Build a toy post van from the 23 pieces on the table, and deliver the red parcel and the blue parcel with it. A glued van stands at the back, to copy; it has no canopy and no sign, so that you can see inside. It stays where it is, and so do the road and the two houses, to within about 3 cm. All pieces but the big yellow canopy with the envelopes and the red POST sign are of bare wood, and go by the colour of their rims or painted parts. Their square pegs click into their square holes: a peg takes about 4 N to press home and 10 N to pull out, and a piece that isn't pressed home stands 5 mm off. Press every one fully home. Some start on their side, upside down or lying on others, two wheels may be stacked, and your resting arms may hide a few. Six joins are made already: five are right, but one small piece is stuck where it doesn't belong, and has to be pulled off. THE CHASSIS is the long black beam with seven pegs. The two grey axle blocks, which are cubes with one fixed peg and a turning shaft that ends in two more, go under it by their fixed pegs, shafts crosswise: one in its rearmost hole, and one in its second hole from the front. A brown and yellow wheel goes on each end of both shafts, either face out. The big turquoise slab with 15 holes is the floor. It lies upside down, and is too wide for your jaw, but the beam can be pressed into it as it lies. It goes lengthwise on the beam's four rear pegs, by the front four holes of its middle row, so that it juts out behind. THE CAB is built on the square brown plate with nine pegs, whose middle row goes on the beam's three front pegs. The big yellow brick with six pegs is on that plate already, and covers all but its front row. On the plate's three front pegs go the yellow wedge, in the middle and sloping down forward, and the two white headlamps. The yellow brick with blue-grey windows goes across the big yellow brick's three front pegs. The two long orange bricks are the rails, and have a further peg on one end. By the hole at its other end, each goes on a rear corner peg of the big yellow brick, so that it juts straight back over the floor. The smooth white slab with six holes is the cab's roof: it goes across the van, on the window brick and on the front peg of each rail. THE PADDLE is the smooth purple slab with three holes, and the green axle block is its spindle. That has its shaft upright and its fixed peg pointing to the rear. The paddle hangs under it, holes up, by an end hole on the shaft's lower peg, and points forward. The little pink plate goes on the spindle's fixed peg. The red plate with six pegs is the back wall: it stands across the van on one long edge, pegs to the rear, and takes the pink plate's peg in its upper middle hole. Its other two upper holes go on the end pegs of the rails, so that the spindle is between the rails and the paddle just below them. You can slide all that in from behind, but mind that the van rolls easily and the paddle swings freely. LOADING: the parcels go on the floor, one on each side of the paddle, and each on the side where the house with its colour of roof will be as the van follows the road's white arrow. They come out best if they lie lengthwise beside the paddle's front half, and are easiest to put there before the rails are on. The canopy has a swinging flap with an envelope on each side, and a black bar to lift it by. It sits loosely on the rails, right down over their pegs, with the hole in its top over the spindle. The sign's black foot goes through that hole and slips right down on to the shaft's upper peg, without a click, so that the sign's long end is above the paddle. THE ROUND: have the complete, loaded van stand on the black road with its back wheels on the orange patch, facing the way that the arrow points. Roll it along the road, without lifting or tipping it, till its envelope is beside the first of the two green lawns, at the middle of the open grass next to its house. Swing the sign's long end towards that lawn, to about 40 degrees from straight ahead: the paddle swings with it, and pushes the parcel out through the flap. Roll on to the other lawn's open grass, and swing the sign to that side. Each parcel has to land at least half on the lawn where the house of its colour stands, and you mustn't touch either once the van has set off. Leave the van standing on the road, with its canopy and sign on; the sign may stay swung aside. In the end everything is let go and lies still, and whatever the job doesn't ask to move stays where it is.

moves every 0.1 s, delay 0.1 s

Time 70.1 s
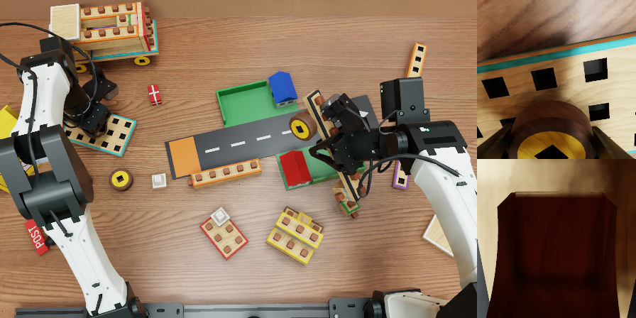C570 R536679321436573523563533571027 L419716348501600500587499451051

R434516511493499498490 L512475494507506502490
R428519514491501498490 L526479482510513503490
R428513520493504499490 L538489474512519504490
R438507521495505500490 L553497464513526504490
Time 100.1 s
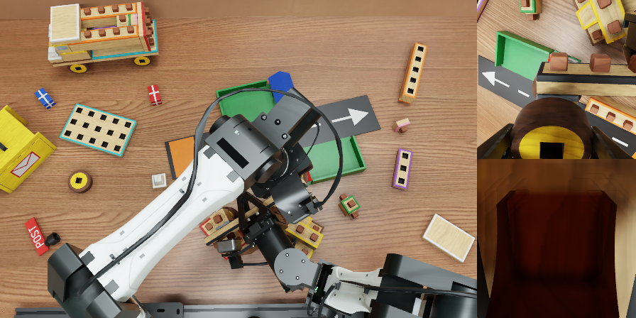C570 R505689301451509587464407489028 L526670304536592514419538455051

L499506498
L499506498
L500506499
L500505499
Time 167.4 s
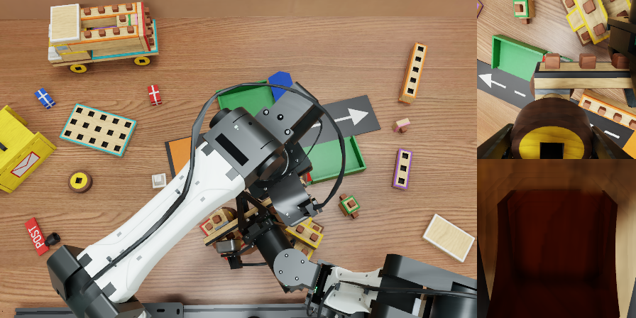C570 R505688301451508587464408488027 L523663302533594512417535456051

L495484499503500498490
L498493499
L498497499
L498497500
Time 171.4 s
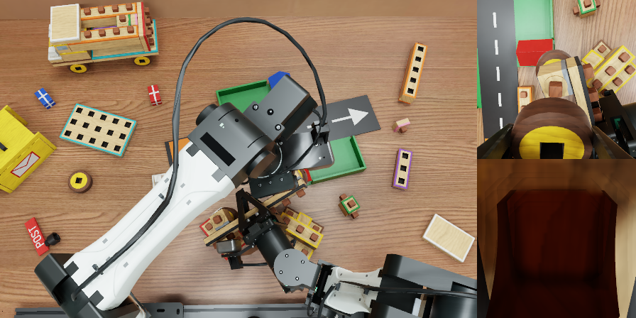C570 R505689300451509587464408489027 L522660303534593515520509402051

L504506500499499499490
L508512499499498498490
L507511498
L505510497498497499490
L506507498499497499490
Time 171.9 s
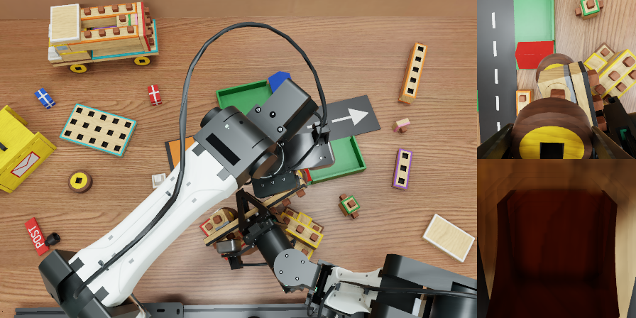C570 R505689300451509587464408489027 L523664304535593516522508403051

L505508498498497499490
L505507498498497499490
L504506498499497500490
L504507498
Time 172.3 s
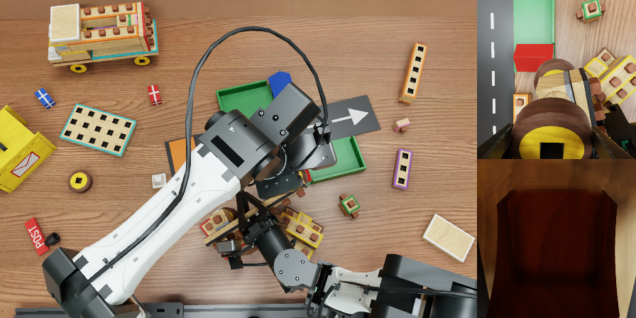C570 R505689300451509587464408489027 L525666304535592516525507403051

L504508498
L503507499
L502506499
L501503499
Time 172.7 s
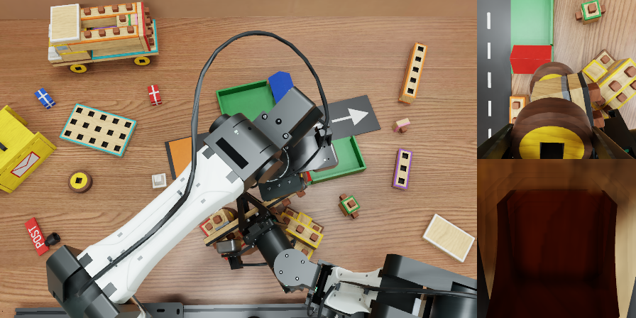C570 R505689300451509587464408489027 L526668304535592515525506403051

hold
hold
hold
L501503500
L501504501501500501490
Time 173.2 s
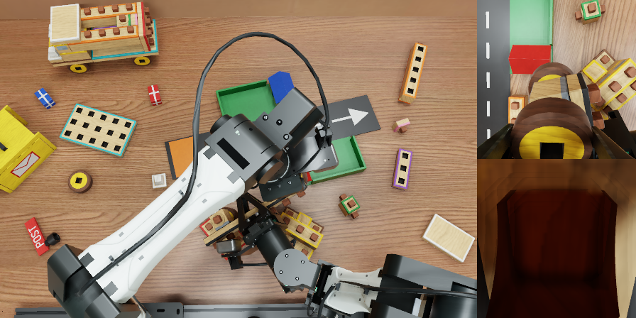C570 R505689300451509587464408489027 L526669304535592515525506403051

L500504501
L499502501
hold
hold
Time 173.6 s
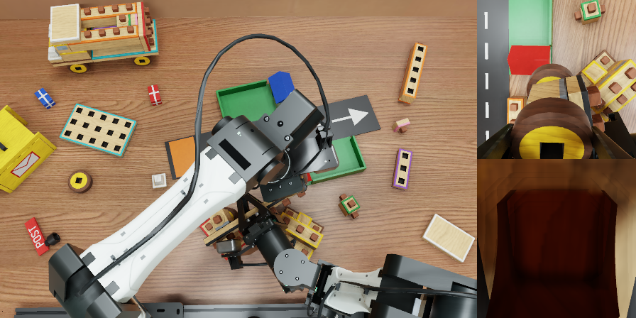C570 R505689300451509587464408489027 L526670304535592515525506403051

hold
L499501501
L499501501
hold
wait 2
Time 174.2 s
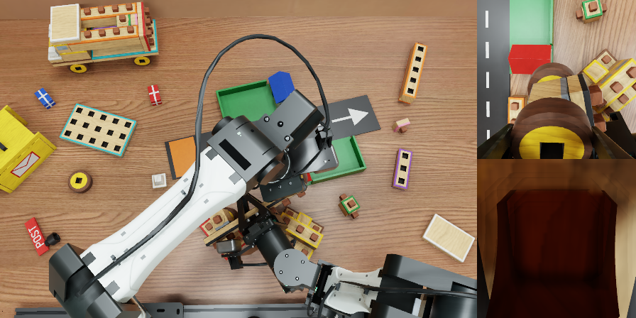C570 R505689300451509587464408489027 L526670304534593516525507404051

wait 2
L500501500
L500502500
L500503500
L500503500499500501490
L500503500
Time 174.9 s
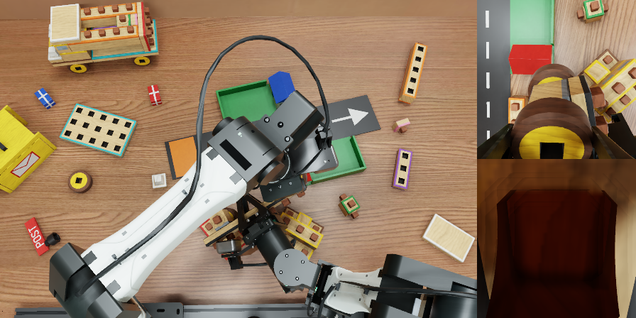C570 R505689300451509586464408488027 L526671304534593516525507404051

L500503500
L500503500
L500503500
L499503500
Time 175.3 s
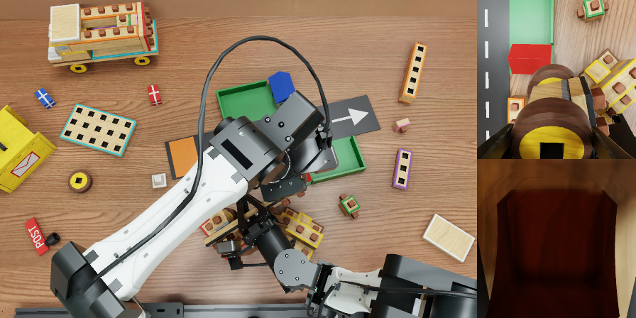C570 R505689300450509586464407489027 L526671304534593515525507404051

L499502499
L499502500
L499502500
L499502499
L499502499
L499502499
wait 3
R499498501 L500504500
R499497501 L501507500
R498494500501499501490 L502508500
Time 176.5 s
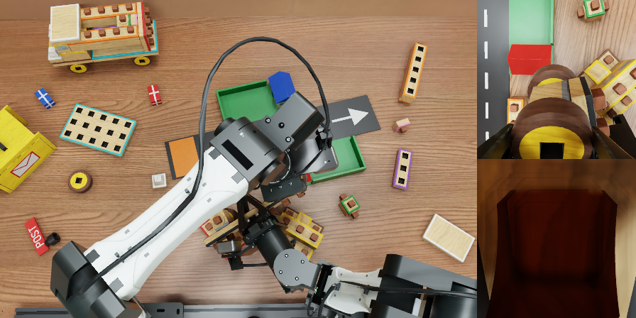C570 R505690300451510586463408489027 L526672304534593515525507404051

R496490500503499502490 L501508500499500501490
R495487500503499503490 L501508499498500502490
R495487500503499503490 L501507499
R495487500503499503490 L501507499
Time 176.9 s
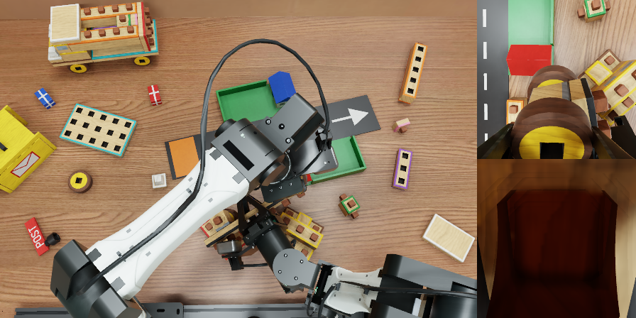C570 R505690300451510586463408490027 L527673305534593516525507404051

R495487500503499503490 L501507499
R495487500503499503490 L501507499
R495487500503499503490 L501507499
R495488500503499503490 L501507499
R496489501503499502490 L500507499
R496490501503499501490 L500507499
R496490501503499501490 L500507499
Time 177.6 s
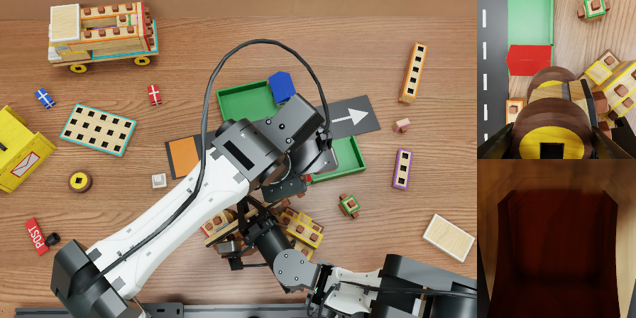C570 R505690300450510586464407490027 L527673304534593515525507403051

R496490501503499501490 L500507499
R496491501503499501490 L500507499
R496491501 L500507499
R497492501 L500508499
R497493501 L501509499
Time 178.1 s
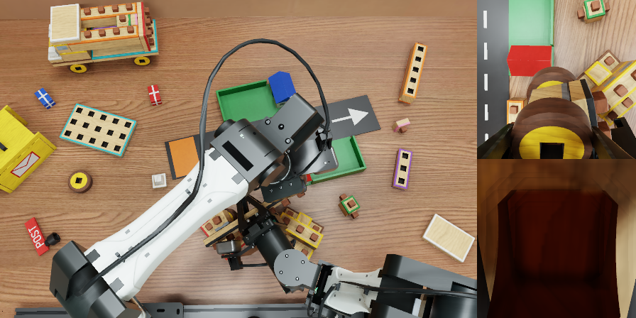C570 R505689300450509586464407489028 L527673304535592516525507404051

R497494500 L501509499498500502490
R497494500 L501509500498500502490
R497494501 L501509499498500502490
R498495501 L501510500498501503490
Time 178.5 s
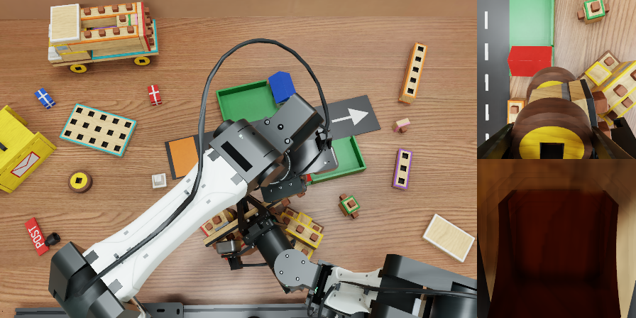C570 R505688300450508586464407488028 L527672304535592516525507404051

R498496500 L501511499497500503490
R498497499 L501512499497500503490
R497498499 L500513499497500503490
R497498499 L500514499497501503490
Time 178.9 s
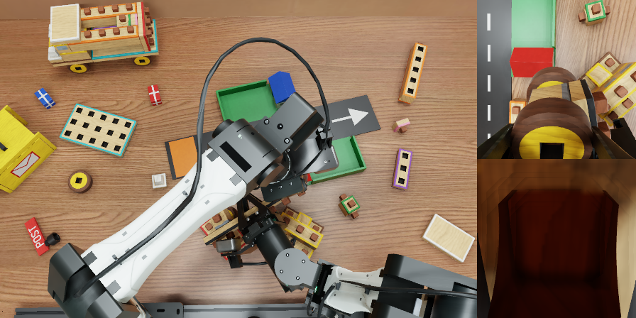C570 R505688301451507587464408487028 L527671305535592517525508404051

R498499499 L500514499497501503490
R498500498 L500515499496500504490
R498500498 L500515499496500504490
R498500499 L500515499496500504490
R498500499 L501515499496500504490
R498500499 L501515499496500503490
R498500498 L501515499496500503490
R499501499 L501516499496501504490
R499501499 L501516499496501504490
R499501499 L501516499496500503490
L501515499496500503490
R501505499498500500490 L501511499497500503490
R503509499497501499490 L501507500498500502490
R503509499497501499490 L501507500498500502531
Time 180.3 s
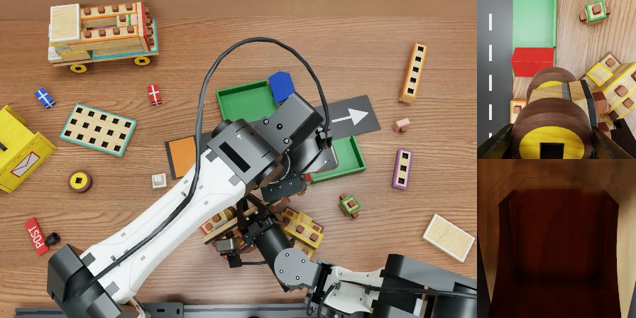C570 R504687301451507587464407487028 L526671305535592517526508404051

R503509500497501499490 L501507500498501501531
R505511500497501499490 L501506500498500501524
R515529502493504496490
R520542503489505494490 L501491502502500498500
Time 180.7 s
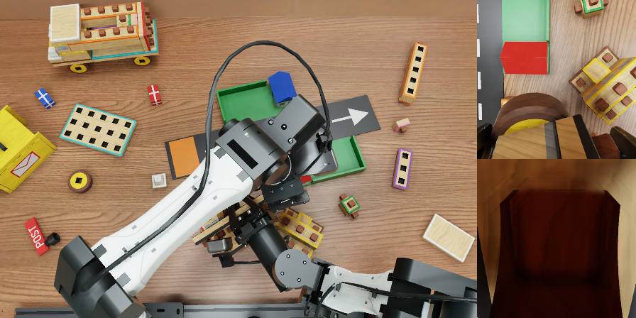C570 R500678300446497584469408478028 L527675304532594513525505403080

R521543504488506494490 L501490502503500498500
R520542503488506495490 L498483500503500498500
R517534502490505498490 L495476499502500498500
R514521503492505501490 L493469498503500497500
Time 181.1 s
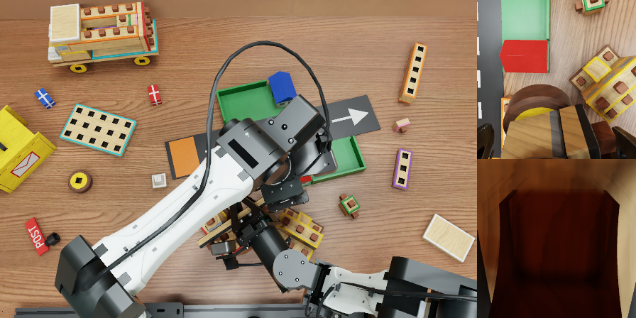C570 R502686299447506585462409483028 L525676303530595511525504403080

R509510503495504503490 L495461501505499495500
R506503502496503504490 L480462502504492495500
R503501501498501503490 L465464504504485495500
L443473508503472496500
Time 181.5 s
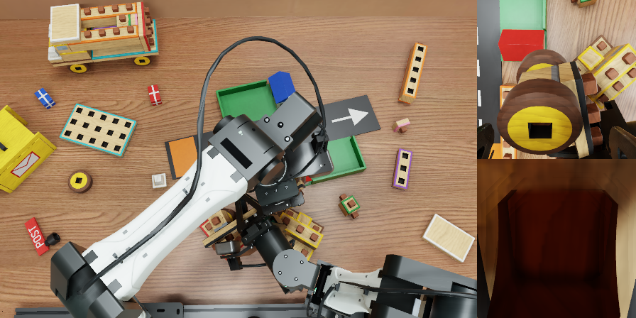C570 R504689300450509586463408489028 L520669302530594513529504404080

L426487508501464498500
L417503507498458499495
L415511508497456499495
L417516508498456499500
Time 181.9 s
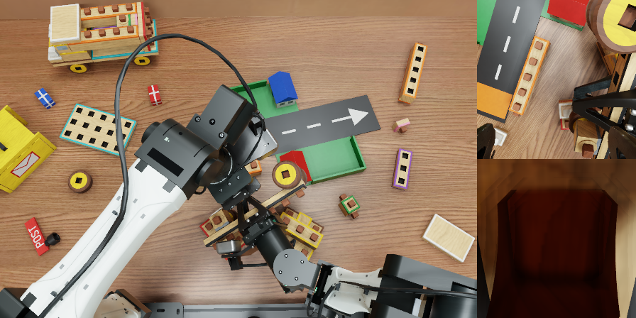C570 R505689300450509586464407489028 L494669305523595523565503424076

L419518509499457499500
L421521508499458499500
L422524507499459499500
L423527507500460499500
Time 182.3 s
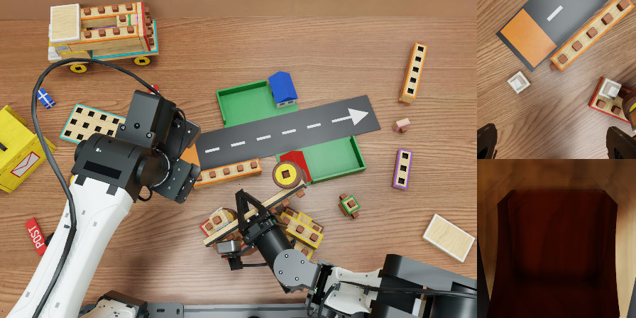C570 R505689300450509586464407489028 L467677308510596527592501462076

L424529506500461499500
L425531505500462499500
L426533504499462499500
L428540504498463498500
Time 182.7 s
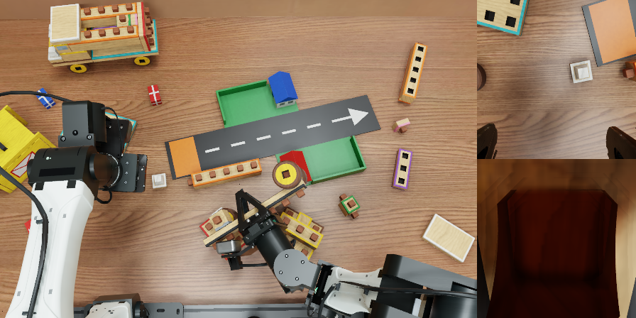C570 R505689300450509586464407489028 L441688311499595530600500504076

L429545503497464498500
L438548501497468498500
L446548501497472499500
L466540500498481499500
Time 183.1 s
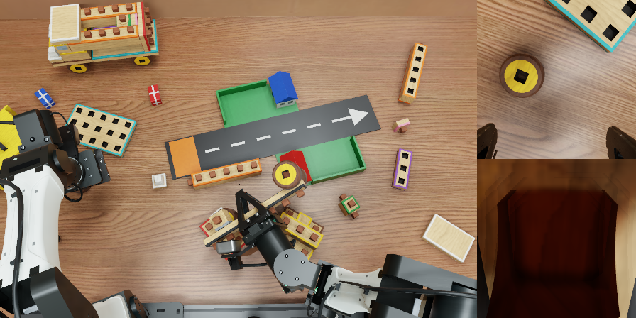C570 R505689300450509586464407489028 L419704314490596526592499539076

L480530499498488499500
L491515499499494499500
L494506499500496500500
L495502499501497500500
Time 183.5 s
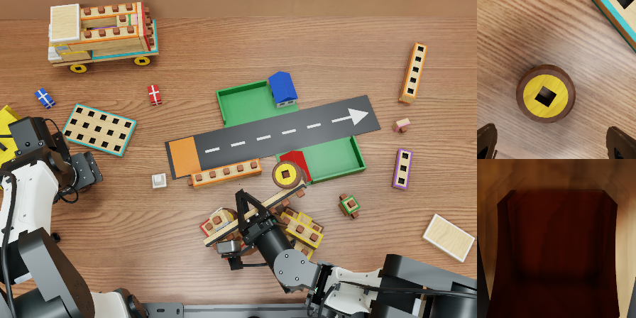C570 R505689300450509586464407489028 L415711314489597523589499546076

L496501499
L496501499
L496501499
L497500500
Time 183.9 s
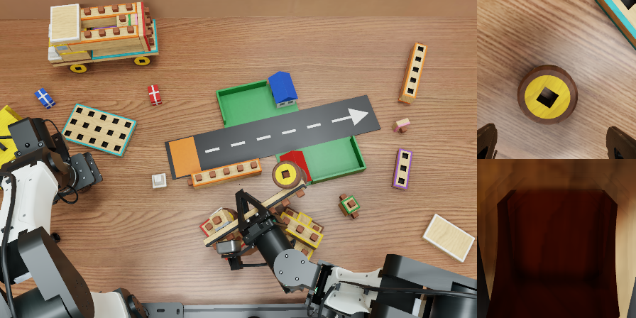C570 R505689300450509586464407489028 L414711314489597523588499547076

hold
hold
hold
L498507503
